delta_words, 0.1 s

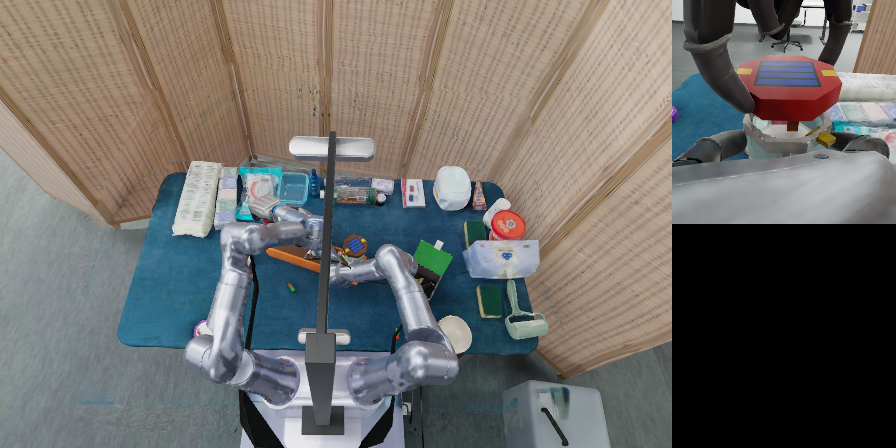R -150 1153 690, -97 26 0, 0 -3 100, 69, tips -15 87 132, -22 147 134, -28 82 85, -45 82 78, -63 85 72. L -167 1102 690, 19 96 19, -71 0 70, 73, tips -2 79 136, 12 145 149, 16 84 79, 34 89 74, 51 88 66. Camera 1331, 2 85 52, 100 -3 0

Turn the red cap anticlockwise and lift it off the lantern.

R close 46t500500500i500500500m500500500l500500500 L right 1 up 10 tipaway 0 close 46t500500500i500500500
